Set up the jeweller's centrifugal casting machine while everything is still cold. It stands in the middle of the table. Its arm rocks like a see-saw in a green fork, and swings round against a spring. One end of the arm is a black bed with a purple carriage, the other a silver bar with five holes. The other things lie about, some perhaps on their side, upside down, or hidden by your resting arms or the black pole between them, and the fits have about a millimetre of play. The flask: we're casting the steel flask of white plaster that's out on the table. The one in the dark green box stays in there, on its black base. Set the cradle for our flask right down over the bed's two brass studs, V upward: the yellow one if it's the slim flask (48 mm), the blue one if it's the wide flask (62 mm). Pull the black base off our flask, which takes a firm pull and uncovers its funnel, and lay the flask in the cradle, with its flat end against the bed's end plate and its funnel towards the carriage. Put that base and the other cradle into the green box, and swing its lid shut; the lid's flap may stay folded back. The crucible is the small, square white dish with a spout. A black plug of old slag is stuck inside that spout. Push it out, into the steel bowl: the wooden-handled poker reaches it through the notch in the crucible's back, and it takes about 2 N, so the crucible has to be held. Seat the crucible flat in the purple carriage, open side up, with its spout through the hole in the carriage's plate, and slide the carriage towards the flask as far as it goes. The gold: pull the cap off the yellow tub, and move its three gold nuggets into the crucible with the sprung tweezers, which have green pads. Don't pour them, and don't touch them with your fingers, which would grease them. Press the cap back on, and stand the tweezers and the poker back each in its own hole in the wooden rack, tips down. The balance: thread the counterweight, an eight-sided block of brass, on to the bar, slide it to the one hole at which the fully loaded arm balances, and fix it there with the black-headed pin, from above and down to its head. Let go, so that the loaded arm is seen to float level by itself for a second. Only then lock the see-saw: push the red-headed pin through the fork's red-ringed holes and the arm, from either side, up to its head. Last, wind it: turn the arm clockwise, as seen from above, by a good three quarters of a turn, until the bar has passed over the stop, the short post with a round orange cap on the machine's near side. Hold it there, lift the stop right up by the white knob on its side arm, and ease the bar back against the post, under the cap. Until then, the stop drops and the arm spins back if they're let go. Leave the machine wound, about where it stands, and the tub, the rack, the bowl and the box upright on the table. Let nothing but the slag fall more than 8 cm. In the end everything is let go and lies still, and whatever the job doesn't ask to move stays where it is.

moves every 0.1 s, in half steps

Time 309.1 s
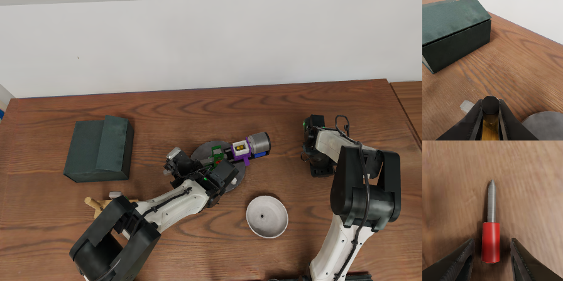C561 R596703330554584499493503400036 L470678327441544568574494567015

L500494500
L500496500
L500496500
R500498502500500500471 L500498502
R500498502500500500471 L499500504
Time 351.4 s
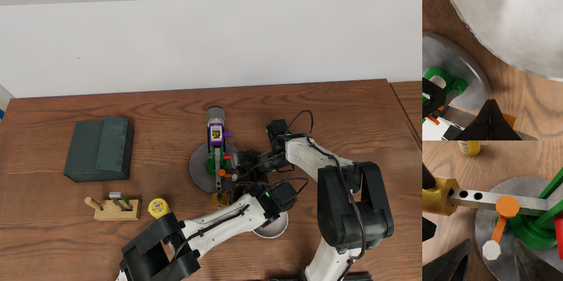C561 R520687318424563487483500599043 L516691299473588538482535408000

R555474512494502499500 L495452460
R561464524 L496434457503498494500
R557460533 L481422462506498489540
R552460538 L466418465507498487540
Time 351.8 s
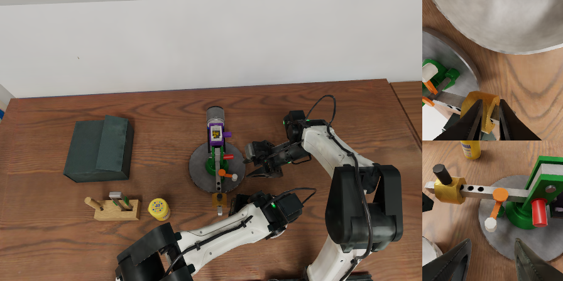C561 R529676321423563488485501599043 L515685292472588538480534408029

R546472539 L453432471506496491525
R530502526 L439446466
R516532511490498498500 L438456464
R506548499484500499500 L438458464
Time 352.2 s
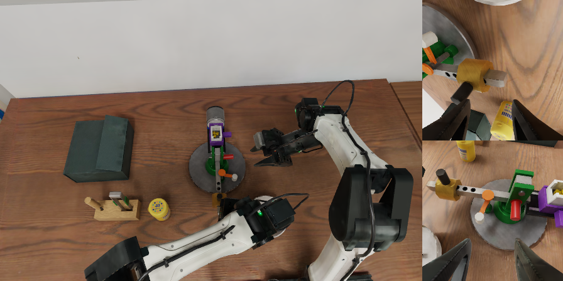C561 R533669326423563491483494598043 L507677287473588539482535408042

R507546497482502499500 L459466478
R507544497482502499500 L463470481
R507544497482502499500 L463476481
R505538497486502499500 L459476478
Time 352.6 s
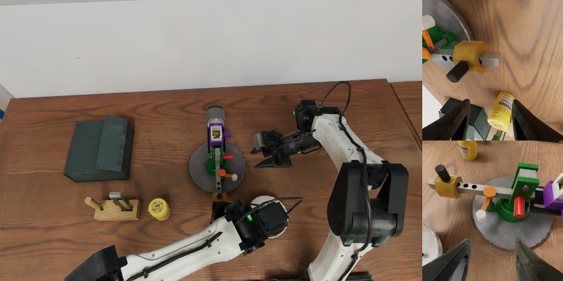C561 R533673325423563488483498599043 L502673285473588539482535408042

R504524499490502498500 L467476482
R502512498 L469478482
R500508498 L470482484
R500504500 L470484484
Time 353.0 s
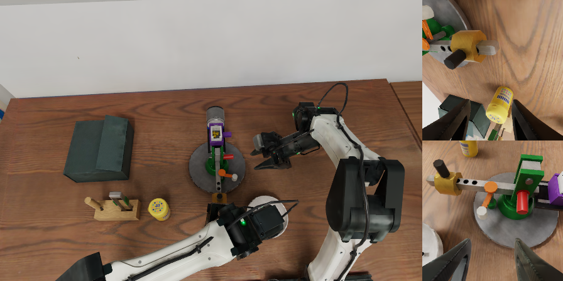C561 R533674325424563487483501599043 L500671283474588539482536408042

R500502500 L472484485
L472484485
L476486487
L479490490
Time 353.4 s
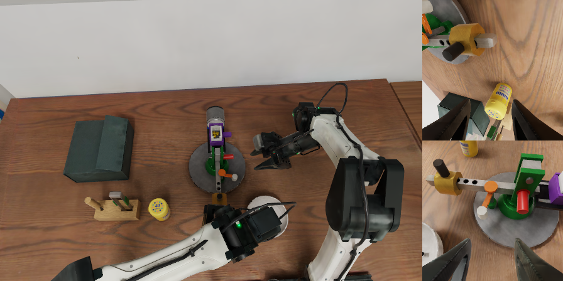C561 R533675325424563487483501599043 L498669282474588540483536408042

L483494493
L483494493
L483494493
L483494493
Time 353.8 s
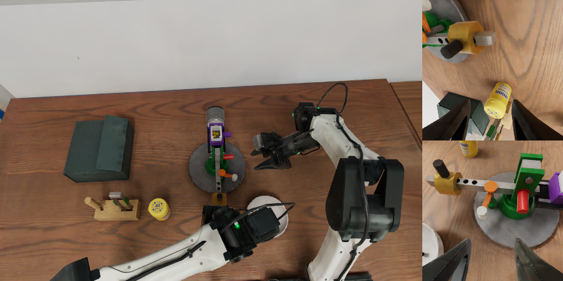C561 R533675325424563487484501599043 L497669281474588539483536408042

L489494496
L494496497
L496500499
hold
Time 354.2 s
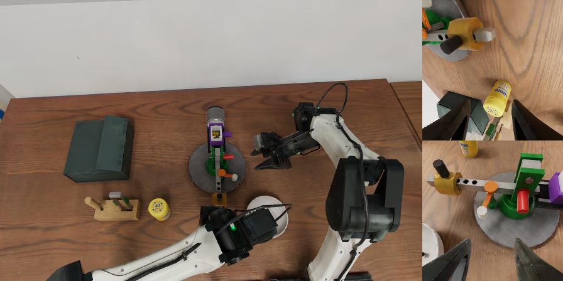C561 R533675325424563487484502599043 L496669281475588540483536408042

hold
hold
hold
hold
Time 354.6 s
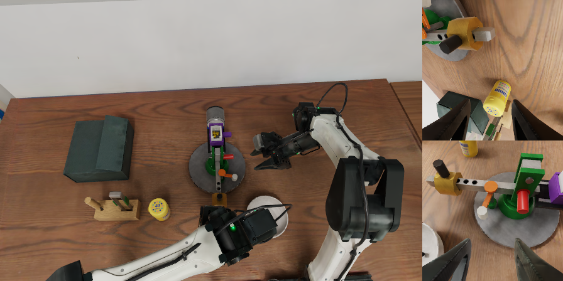C561 R533675325424563487484502599043 L496669281474588540483536408042

hold
hold
hold
hold
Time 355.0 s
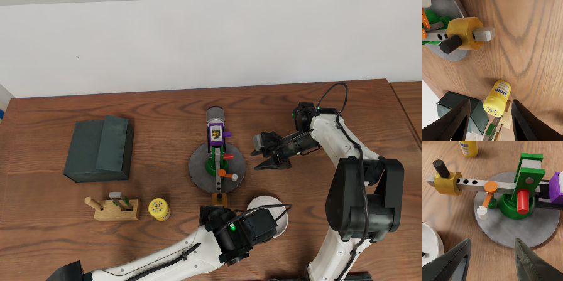C561 R533675325424563487484502599043 L496669281474588540483536408042

hold
hold
hold
hold
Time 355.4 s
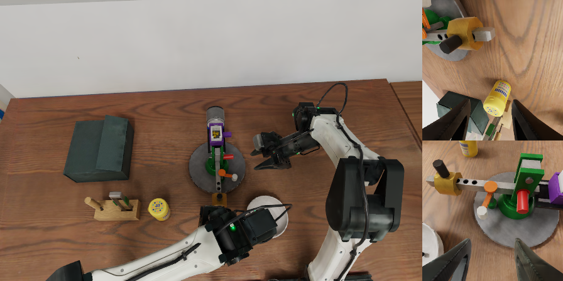C561 R533675325424563487484502599043 L496669281474588540483536408042

done
